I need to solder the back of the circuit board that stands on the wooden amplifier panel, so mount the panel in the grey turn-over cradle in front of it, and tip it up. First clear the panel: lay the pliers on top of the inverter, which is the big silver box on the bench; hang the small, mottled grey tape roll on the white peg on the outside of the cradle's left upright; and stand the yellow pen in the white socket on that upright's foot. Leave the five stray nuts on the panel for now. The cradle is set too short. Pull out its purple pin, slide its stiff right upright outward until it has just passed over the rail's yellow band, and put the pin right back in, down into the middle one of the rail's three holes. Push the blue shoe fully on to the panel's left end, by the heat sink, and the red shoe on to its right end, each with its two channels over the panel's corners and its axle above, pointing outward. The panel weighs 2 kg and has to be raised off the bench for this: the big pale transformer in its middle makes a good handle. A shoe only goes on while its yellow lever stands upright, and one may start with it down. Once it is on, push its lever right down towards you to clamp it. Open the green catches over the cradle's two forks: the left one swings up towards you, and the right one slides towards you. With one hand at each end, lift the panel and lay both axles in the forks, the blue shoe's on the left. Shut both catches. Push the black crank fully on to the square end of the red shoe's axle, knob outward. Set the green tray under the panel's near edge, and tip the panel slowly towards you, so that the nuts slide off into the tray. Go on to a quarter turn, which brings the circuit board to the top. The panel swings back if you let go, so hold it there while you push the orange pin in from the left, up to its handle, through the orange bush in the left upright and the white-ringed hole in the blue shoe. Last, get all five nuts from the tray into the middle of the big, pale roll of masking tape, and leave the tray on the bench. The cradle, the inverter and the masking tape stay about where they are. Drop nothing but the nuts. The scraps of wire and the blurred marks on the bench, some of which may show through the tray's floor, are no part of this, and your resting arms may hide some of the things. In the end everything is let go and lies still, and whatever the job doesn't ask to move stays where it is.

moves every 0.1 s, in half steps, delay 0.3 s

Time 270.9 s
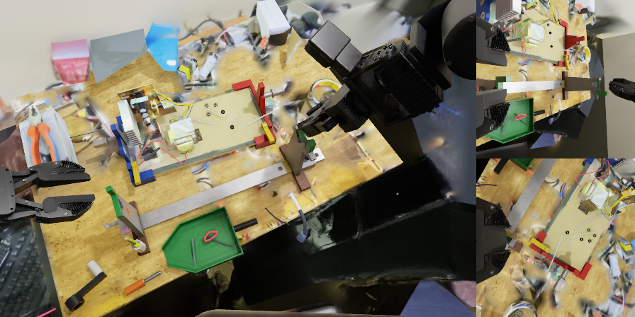C566 R534654337466590526562500579000e618587284 L433651303577556532536503407030e383592201

L493520492494496501500
L493520492494496499500
L491520492494496499500
L491520492492496500500
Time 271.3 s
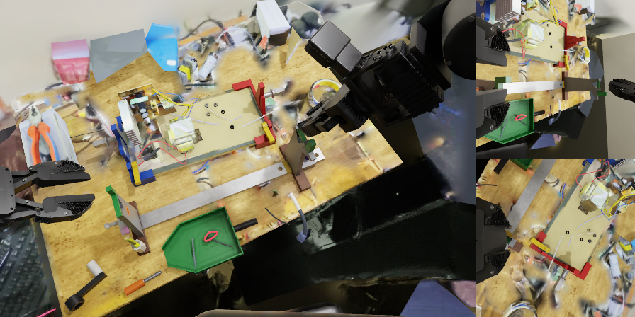C566 R534654337466590526562500579000e618587284 L433651304577556532536504407030e383592201

L491520494492496500500
L493518494494496499500
L493518494494496499500
L491520492494496501500
